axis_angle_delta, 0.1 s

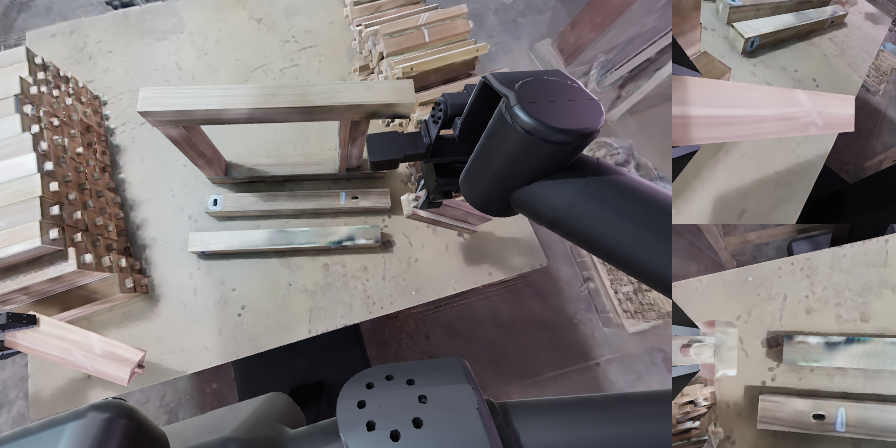R 278 -416 217, -16 4 -99, 97 -19 -16, 20. L 245 350 158, -2 -70 -71, -60 58 -55, 45. Camera 149 -201 725, 24 -8 -97, -27 -96 1

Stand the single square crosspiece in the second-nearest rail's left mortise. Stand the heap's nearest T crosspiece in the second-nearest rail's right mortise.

right position: 0.6 0.9 0.8; rotation: 0.99 0.04 -0.16 3.5; gripper: 0.0
left position: 0.5 -1.3 0.8; rotation: -0.06 -0.71 -0.71 3.6; gripper: 0.0
